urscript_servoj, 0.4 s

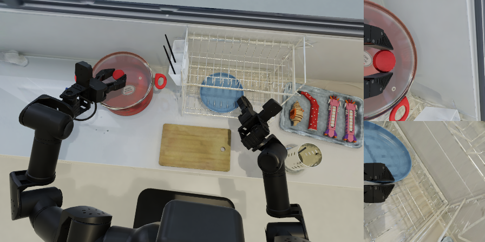R joints -6 -18 8 -113 -72 34 -47, 566 -178 70, 80 11 -59, -23 -85 -47, 7. L joints -11 51 12 -116 52 65 -10, 558 344 181, 76 -28 -59, -34 -94 0, 48. Camera 147 35 1019, 29 4 -96, 13 -99 0
servoj([-0.1054, -0.3197, 0.1470, -1.9751, -1.2585, 0.5989, -0.8212]) # right
rq_move(239) # right
servoj([-0.1834, 0.8978, 0.2110, -2.0216, 0.9050, 1.1431, -0.1764]) # left
rq_move(142) # left

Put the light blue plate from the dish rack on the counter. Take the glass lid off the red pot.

servoj([-0.1167, -0.3532, 0.1580, -1.9987, -1.3166, 0.5731, -0.8526]) # right
rq_move(255) # right
servoj([-0.2181, 0.9002, 0.2193, -2.0298, 0.9275, 1.1884, -0.1662]) # left
rq_move(195) # left
